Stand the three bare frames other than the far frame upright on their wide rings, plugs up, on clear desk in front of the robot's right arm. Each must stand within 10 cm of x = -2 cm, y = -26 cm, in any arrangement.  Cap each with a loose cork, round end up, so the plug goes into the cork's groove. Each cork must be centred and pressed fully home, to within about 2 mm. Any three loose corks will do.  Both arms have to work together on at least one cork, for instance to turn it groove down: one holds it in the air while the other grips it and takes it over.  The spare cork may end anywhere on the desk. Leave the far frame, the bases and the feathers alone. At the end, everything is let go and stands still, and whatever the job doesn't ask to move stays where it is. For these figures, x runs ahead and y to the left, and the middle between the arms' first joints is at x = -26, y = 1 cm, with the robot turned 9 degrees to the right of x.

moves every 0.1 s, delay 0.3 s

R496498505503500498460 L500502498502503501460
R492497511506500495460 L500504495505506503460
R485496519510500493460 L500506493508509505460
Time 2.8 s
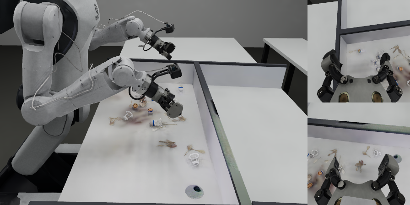C528 R525617461581559509512499401121e400608447 L527607583582556486484499401120e407594624

R480495524514500491460 L500507490510512506465
R477495526513500491464 L501508489509512506477
R475497526511500493479 L501508489508511505490
R477497526510499495493 L501507490507509504500
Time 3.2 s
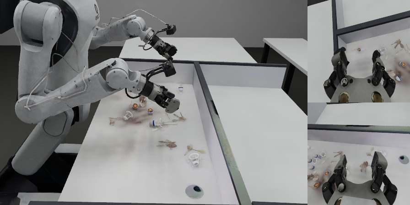C528 R520613469587547517513511402061e391607451 L526609580576563482471507405063e412593626

R478496527510499495500 L501509488507508505500
R477494528510499493500 L501511486508509505500
R478496527509499494500 L501510487507509504500
R478497526510500495500 L501511485507509504500
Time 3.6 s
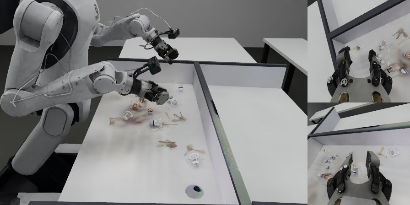C528 R512610479591534523515524404041e376603457 L527613575568570479457515411053e419591628

R477494528511500493500 L501513482508510505500
R478496527509499494500 L501513482507509505500e522494498
R479498525510499494500 L501515478508510505500e525494495
R480496525513499492500 L501520474510512506500
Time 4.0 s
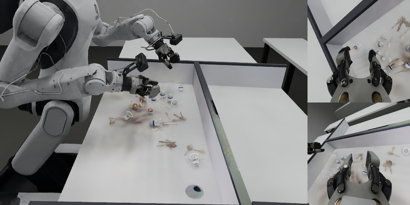C528 R502606491594518528520537409041e364596462 L527618568559578478443521421053e428589626

R486500517509499495500 L501514480506508504500
R490502511506500497500 L501514481506508504500
R491498511506500496500 L501519476509511505500e527494487
R493500509504500498500 L501513480506508504500e522492493
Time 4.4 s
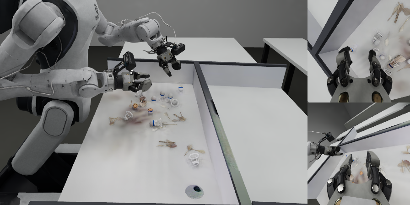C528 R496604499595506530524546415041e358591464 L527624560551583479432524431053e436588623

R497501504 L501512483508509504500
L501517479510512506500
L500518475510513507500
L501516479511513507500e529487481
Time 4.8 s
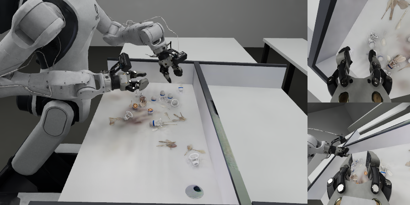C528 R494604502595500530526550417041e356590465 L527631551541589483420527446053e446586616

L501513481511514507500e530482482
L502510486511513505500
L502506492507507503500
L500507494506507504500e516486491
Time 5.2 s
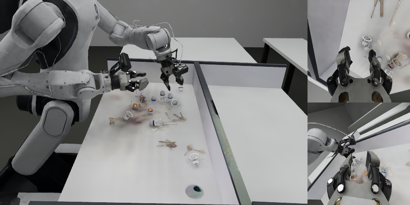C528 R494604502595500530526550417041e356589465 L527637543530595489410525464053e455583610

L500509495507509504500e519482491
L503508496507508503500
L501505497504504502500
L500504498503503502500
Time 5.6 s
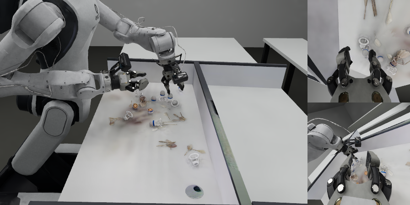C528 R494604502595501530526550417041e356589465 L527640539524597495405522478053e462579604

L500505498503504502500e511486497
L500506498503503502500e513483497
L503505501504503500500
L501505500502502500500
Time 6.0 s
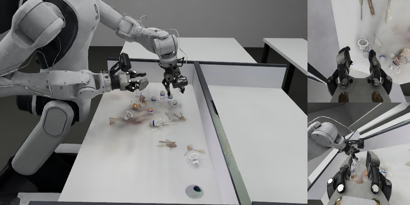C528 R494604502595501530526550417041e356589465 L526643537520598498403519485053e465576601

L500505499
L501503501e505492500
L500502500e505492500
L502500503
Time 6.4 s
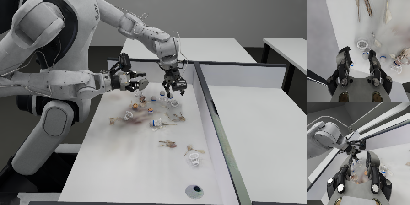C528 R494604502595501530526550417041e356589465 L527645537519598500403519488053e468572600

L500501502
hold
hold
hold
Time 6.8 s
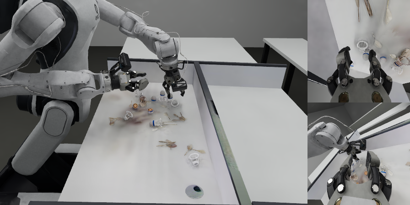C528 R494604502595501530526550417040e356589465 L527645538519598500403519489053e469571601

L499507499501499496500
L499513496501498493500
L495519494500499493500
L495519494500499492500
L495516496500500495500e499501499
L495513497e502497498
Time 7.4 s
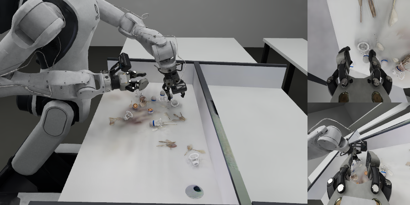C528 R494604502595501530526550417040e356589465 L528649537528596502405528486053e468572601

L500507501
L501505502
L501503500
L500502499
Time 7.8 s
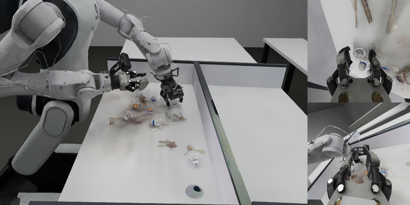C528 R494604502595501530526550417040e356589465 L526654536532595502406532486053e467573601

L500502499501500501460
L500501500501500500460
L500500500500500500460
L500500500500500500461
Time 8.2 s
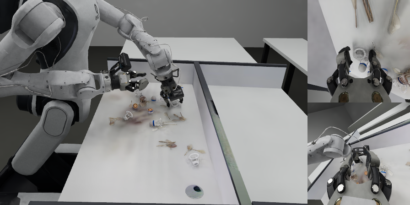C528 R494604502595501530526550417040e356589465 L527655536532595502406532486040e467574600

L500500500500500500461
L503499498
L506498496
L508492494
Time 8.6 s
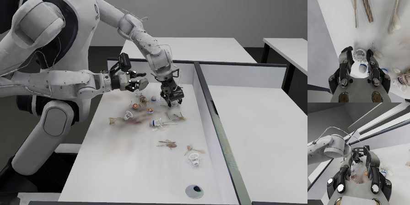C528 R494604502595501530526550417040e356589465 L527655536532595502406532486039e467573599

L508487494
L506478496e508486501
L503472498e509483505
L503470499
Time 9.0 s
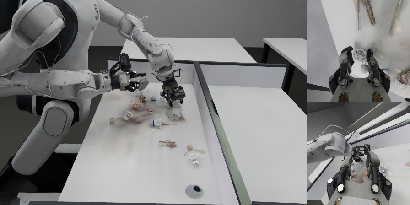C528 R494604502595501530526550417040e356589465 L529652534532595502406532486039e469571599

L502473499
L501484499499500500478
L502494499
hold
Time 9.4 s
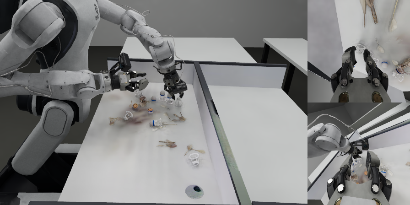C528 R494604502595501530526550417040e356589465 L529642534532595503406532486002e471568600

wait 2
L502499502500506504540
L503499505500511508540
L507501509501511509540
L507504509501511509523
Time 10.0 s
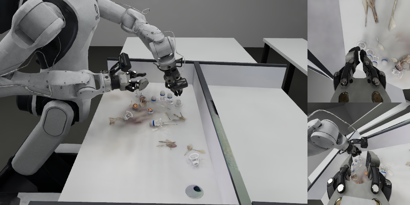C528 R494604502595501530526550417040e356589465 L529641533529596500405529490010e472566600

L505503505501507505510e506489496
L503504502e504492498
L501506501
L500508501
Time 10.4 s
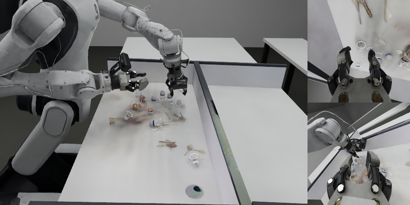C528 R494604502595501530526550417040e356589465 L531642536517598497402517504052e473563600

L500508501
L499508500
L499505501
L499502501
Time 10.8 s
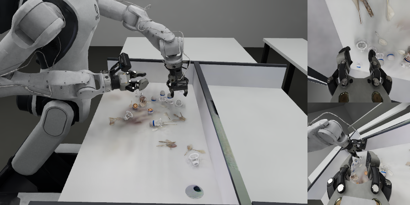C528 R494604502595501530526550417040e356589465 L531645536518598498402518505052e474562599

hold
hold
L500508501
L500515501500499500500
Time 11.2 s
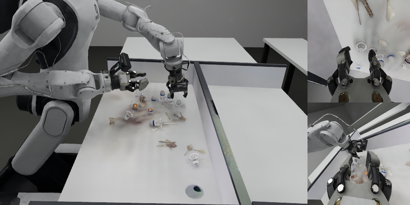C528 R494604502595501530526550417040e356589465 L531645536518598498402518505052e474563598

L498517501
L499514501
L499511501
L499509501500499500500
L499508500
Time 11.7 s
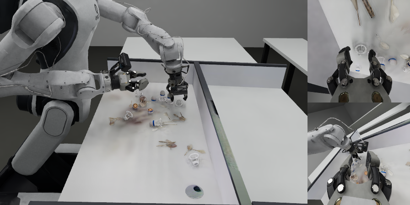C528 R494604502595501530526550417040e356589465 L531650536518598498402518504052e473565597

L499508500
L499507500
L500506501
L500506500
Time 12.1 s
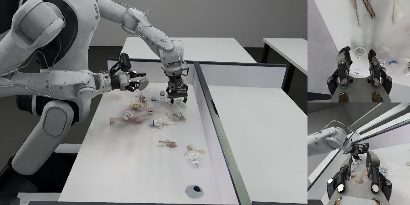C528 R494604502595501530526550417040e356589465 L531653536518598498402518503052e473566596

L499504500
L499503500
L500502500501500500460
L499501500501500500460
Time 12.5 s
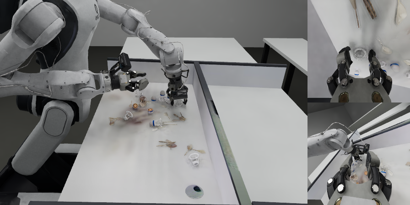C528 R494604502595501530526550417040e356589465 L531655536518598498402518503052e472566596

L499501500500500500461
L499501500500500500461
L499501501500500500461
hold
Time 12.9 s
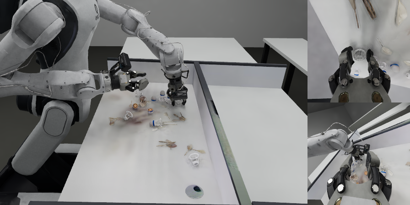C528 R494604502595501530526550417040e356589465 L531656536518598498402518503040e472567595

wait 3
L499498500
L499496500
L500487499
L502480499
L503473498
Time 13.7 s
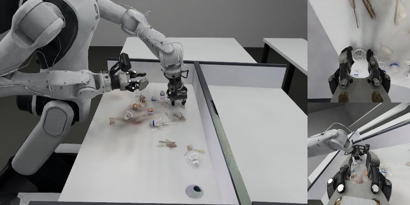C528 R494604502595501530526550417040e356589465 L530655537517598499402517503040e473566596

L502470499
L503473498
L503479498
L501489499
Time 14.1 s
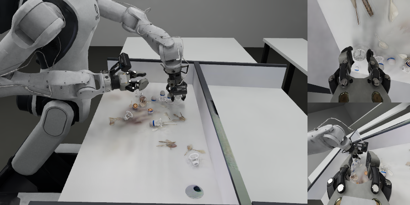C528 R494604502595501530526550417040e356589465 L531645537517599499402517503040e473563599

L501495499
L501498499
L501498499
L501498499
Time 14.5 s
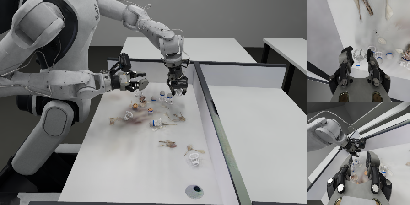C528 R494604502595501530526550417040e356589465 L531642537518598498402518503040e474561600

L501498499
L501498499
L501498499
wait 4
L500500499498497503490
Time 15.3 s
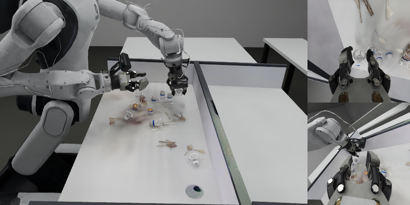C528 R494604502595501530526550417040e356589465 L531641537518598498402518503040e474561600

L499499498497494505490
L500498499495490508490
L499498498492487510490
L500497499492486510490
L499497498493486511490e503494497
L499496496492486511490e504493496
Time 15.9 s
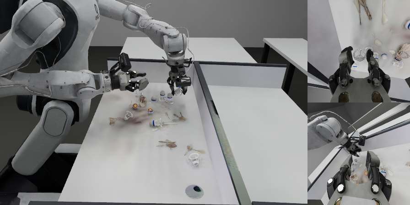C528 R494604502595501530526550417040e356589465 L530640535507599491401506489040e474561599

L501495498493486510490
L499494497493486511490
L498493494492486511490
L498493493492486511490
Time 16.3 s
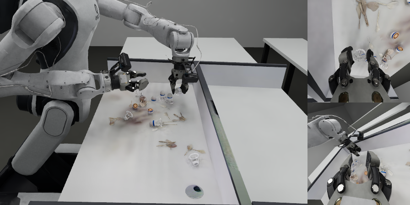C528 R494604502595501530526550417040e356589465 L529638534494598480406487469040e475560597

L497493494493486511490
L496492493493486511490e501495502
L496491492492486511490e501495504
L499491496494486510490
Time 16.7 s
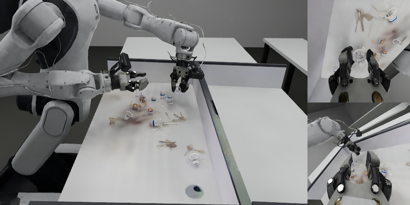C528 R494604502595501530526550417040e356589465 L528634531483593466417468454040e475560597

L497490494493486511490
L495489491492486511490
L495489491492486511490
L495488490492487511490e497500510
